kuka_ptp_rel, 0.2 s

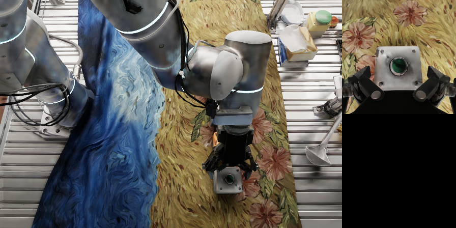R joints -13 -33 5 126 -74 47 146, 525 -262 63, 0 -63 -78, -100 0 0, 94. Camera 366 -352 842, -2 37 -93, 100 1 -2

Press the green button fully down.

PTP_REL {A1 -0.07, A2 -0.03, A3 -0.04, A4 0.10, A5 -0.68, A6 0.16, A7 0.74}
